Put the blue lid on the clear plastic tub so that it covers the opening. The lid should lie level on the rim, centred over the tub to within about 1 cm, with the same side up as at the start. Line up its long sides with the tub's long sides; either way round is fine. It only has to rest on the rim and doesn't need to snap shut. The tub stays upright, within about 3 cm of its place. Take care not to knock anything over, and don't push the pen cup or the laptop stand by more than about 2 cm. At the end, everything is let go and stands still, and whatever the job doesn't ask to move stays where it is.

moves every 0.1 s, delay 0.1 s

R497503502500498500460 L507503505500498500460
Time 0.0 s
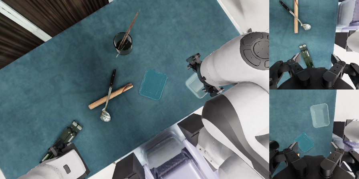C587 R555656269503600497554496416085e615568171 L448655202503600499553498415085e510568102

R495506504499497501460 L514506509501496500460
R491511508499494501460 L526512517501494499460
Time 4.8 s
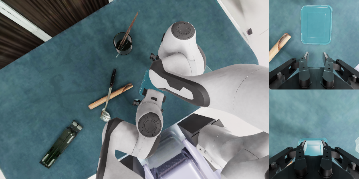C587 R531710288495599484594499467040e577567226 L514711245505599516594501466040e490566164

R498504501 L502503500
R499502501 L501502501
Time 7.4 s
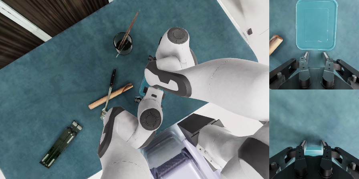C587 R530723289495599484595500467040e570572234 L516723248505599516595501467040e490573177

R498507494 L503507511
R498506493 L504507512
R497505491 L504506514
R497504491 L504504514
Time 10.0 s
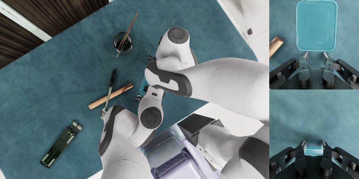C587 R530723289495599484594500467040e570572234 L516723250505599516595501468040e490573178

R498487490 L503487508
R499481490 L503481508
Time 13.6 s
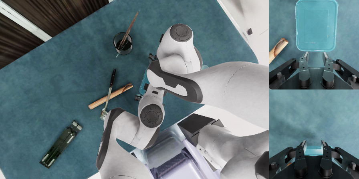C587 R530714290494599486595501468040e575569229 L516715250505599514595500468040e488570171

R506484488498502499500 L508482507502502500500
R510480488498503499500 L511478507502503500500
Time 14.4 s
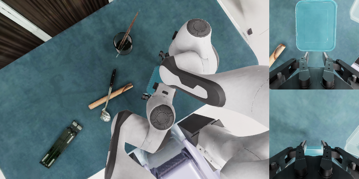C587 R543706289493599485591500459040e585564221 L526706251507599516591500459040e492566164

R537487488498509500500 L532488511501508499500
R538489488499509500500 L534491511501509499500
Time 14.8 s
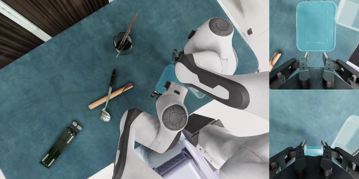C587 R554703289492599485588500452040e590562217 L534703252508598517588501452040e494566164

R544492488499510500500 L540497512499510499500
R546493488499511500500 L542500513499511499500
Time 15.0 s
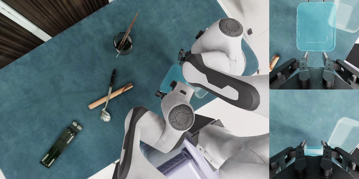C587 R561703288491599485585500448040e593561215 L539701253509598517585501448040e495566164

R544494488499510501500 L541502513499511499500
R544495489499511501500 L541504513499511499500
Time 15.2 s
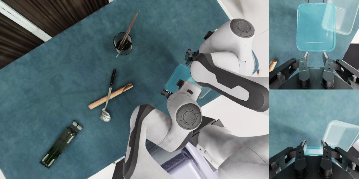C587 R568702288491599486583500444040e596561213 L544700253510598516583501444040e495567165

R544495489499510501500 L542506513499511499500
R538496489499509501500 L538507513498509499500
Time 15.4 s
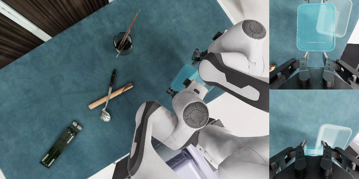C587 R577702287490599486578500438040e599561210 L551699254511598516579501438040e496568168

R536497490499508501500 L537508513498509499500
R532497490499507501500 L534508512498508500500
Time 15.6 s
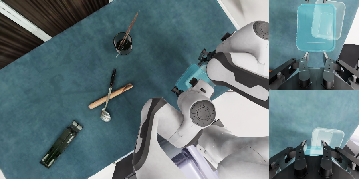C587 R583702287489599487575499434040e600561209 L555699255512598515576501435040e497569170

R528498490499506501500 L531509512499508500500
R523499491499505501500 L528510511499507500500
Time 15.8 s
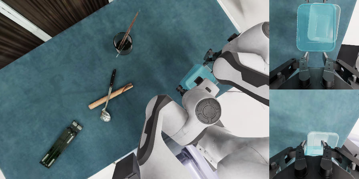C587 R587702286489599487573499432040e601561208 L558699255512598514574501433040e497570171

R518500491500504501500 L524511511499505499500
R513501492 L520512510499504499500
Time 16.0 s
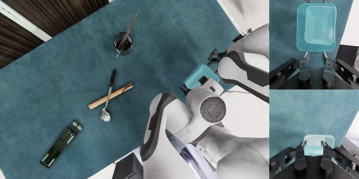C587 R591702286489599487571499429040e602561208 L562700256512598514572501431040e497571173

R510501492500501501500 L518512510499504499500
R507501493500501502500 L516511510500503500500
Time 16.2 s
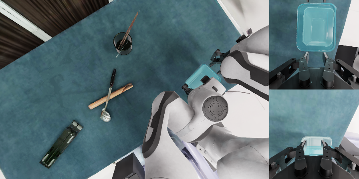C587 R594702286489598487569499428040e603561207 L564701256513598513571500429040e498572175

R505502493 L515512510500503500500
R505504493 L514512510
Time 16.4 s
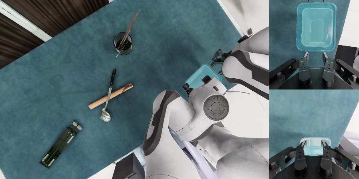C587 R595703286488598487569499427040e603561207 L565701256513598513570500429040e498572175

R504506493500500501500 L514513510
R503507494 L514513510500502499500
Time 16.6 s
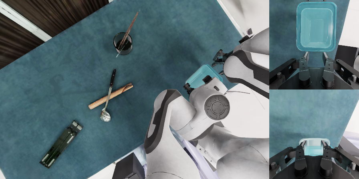C587 R596703285488598487568499427040e603561207 L565702256513598513569500428040e498573176

R501506495 L512511510
R500506495 L512509510
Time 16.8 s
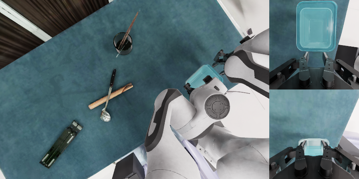C587 R597703285488598487568499427040e603561207 L566703256513598512568500427040e498573177

R500506496 L511507510
R499506496 L511506510
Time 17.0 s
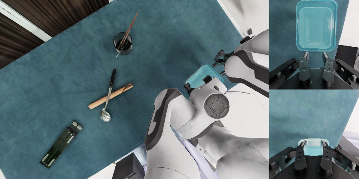C587 R597703285488598487568499427040e603561207 L566704256513598512568500427040e498574178

R499506496 L511505510
R499506496 L511505510
R499506496 L511505510
R499506496 L511505510
R499506496 L511505510
R499506496 L511505510
R499506496 L511505510
R499506496 L511505510
R499506495 L511505510
R499512497 L511511511
R499517499 L511517513
R499522500 L511521514
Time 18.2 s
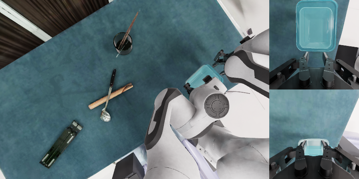C587 R597703285488598487568499427040e603561208 L566704257513598512568500427040e498574178

R498525501 L511524514
R498522500 L511522513
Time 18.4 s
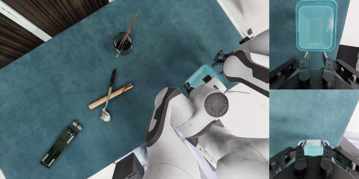C587 R597705285488598487568499426040e602561210 L566706257512599511567500426040e499575180

R498519500 L511519512
R504512505 L506513507
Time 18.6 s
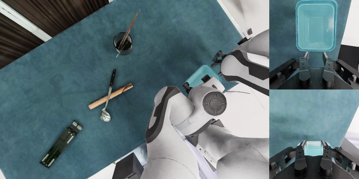C587 R597708285488598487567499426040e601561213 L566708257512599511567500426040e499576181

R508507510 L501508503
R511503513 L497506500
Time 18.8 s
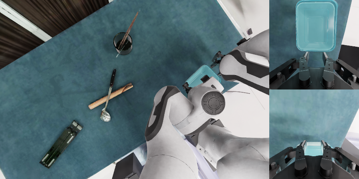C587 R598709286488598487568498426040e600561215 L566710257513598511567499426040e499577182

R513502514 L493506496
R513502514 L488507492
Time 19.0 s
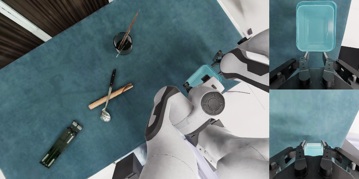C587 R598710286488598487568499426040e600562216 L567709258514598512567499426040e499577182

R513501513 L486508490
R513499513 L484507490
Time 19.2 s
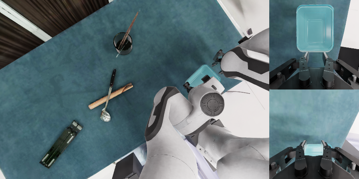C587 R599709287488598487568499427040e600562216 L567709258515598513567499426040e499577182

R513497513 L484505492
R513496512 L485504493
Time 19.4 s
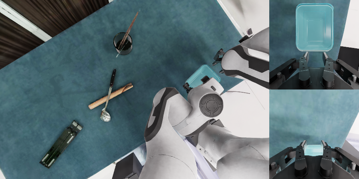C587 R600709288488598487568499427040e600562217 L567710257516598513567499426040e499577182

R514495512 L486503493
R513497510 L487504493
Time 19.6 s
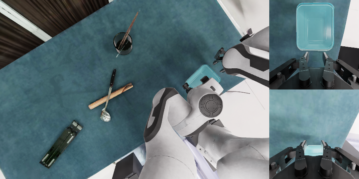C587 R600708289487598487568499426040e600562217 L566709257515598513567499426040e499576182

R512498508 L487505492
R512500507 L488505492
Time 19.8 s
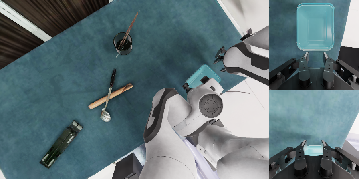C587 R600708290487598487568499426040e600562217 L566709257515598513567499426040e499576182

R511500506 L488506493
R511500506 L490505494
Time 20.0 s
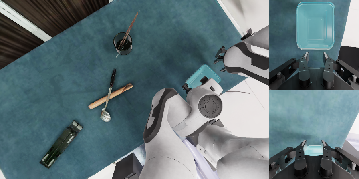C587 R600708290487598487568499426040e600562217 L565710256515598513567499426040e498576181

R511500506 L493503497
R510501505 L496501499
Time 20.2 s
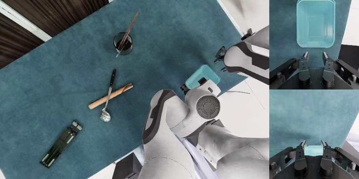C587 R601708290487598487568499427040e600562217 L564710255515598512568499426040e498576181

R508501504
R504502502
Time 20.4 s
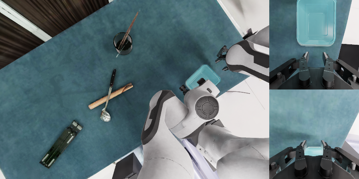C587 R603707291487598487568500427040e600562217 L563711255514598512568499426040e498576181

hold
hold
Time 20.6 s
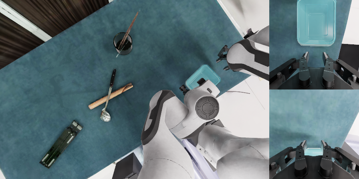C587 R604708291488598487569499427040e600562218 L563710255514598513568500426040e498576181

R498500499
R498499500
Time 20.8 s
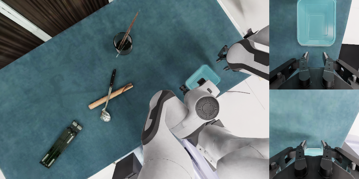C587 R604708291488598487569499427040e600562219 L563710255514598513568500426040e498576181

R498499500
R498499500
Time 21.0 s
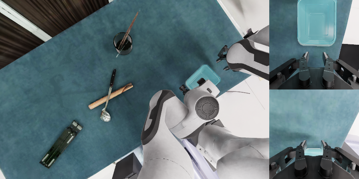C587 R604708291488598487569499427040e600562219 L563710255514598513568500427040e498576181

R498499500
R498499500
R498499500
R498499500
R495505496 L507495488
R493512492 L513489475
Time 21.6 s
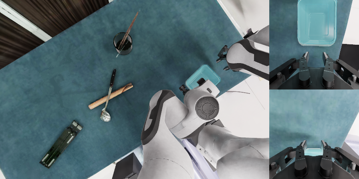C587 R604708291488598487569499427040e600562219 L563710255514598513568500427040e498575180

R492519488 L518483464500499501500
R492518487 L526484460
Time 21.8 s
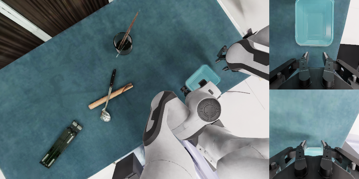C587 R602709290486598486568499427040e600562219 L565710253514598513568500426040e499575179

R493516488 L531486460
R493511490 L532490465
